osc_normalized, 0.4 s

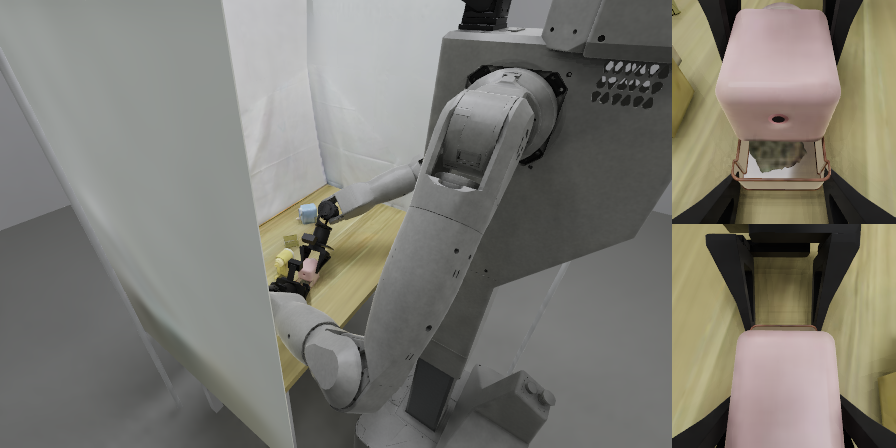R 476 104 50, -16 71 -69, 98 22 1, 54. L 459 171 18, 20 -82 -54, -97 -23 -1, 52. Base. Head 0 64. Camera -123 733 826, 50 -65 -57, -79 -61 0

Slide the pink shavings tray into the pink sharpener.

[0.000, 0.000, 0.000, 0.000, 0.000, 0.000, 0.04, 0.026, -0.054, 0.002, 0.003, -0.001, -0.051, 0.08, 0.000, 0.000, 0.000, 0.000, 0.000]
